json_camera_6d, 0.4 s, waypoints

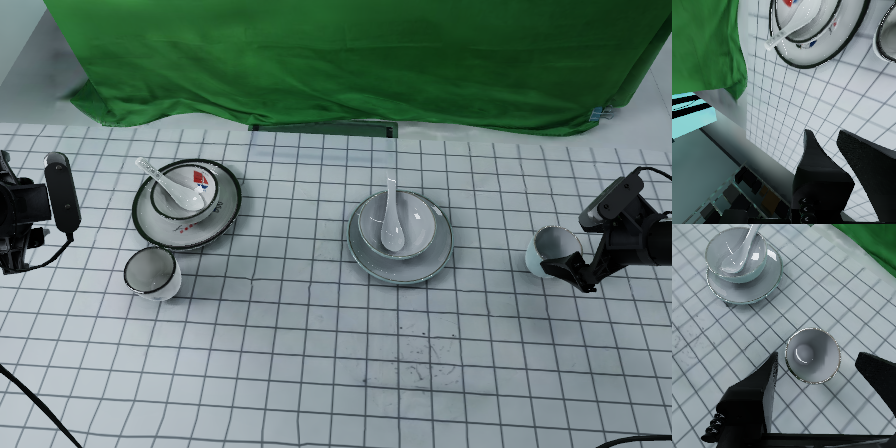R 348 31 657, -39 7 92, 73 -59 35, 98. L -400 -9 589, -19 4 98, 17 98 -1, 33. Camera 676, 0 -49 -87
{"right": {"position": [0.348, 0.031, 0.657], "rotation": [-0.565, -0.806, -0.177, 0.729, -0.589, 0.349], "gripper": 0.098}, "left": {"position": [-0.400, -0.009, 0.589], "rotation": [0.965, -0.169, 0.199, 0.174, 0.985, -0.009], "gripper": 0.033}}

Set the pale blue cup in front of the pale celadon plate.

{"right": {"position": [0.337, 0.045, 0.695], "rotation": [-0.580, -0.795, -0.179, 0.723, -0.603, 0.337], "gripper": 0.095}, "left": {"position": [-0.400, -0.010, 0.589], "rotation": [0.965, -0.169, 0.199, 0.174, 0.985, -0.007], "gripper": 0.034}}
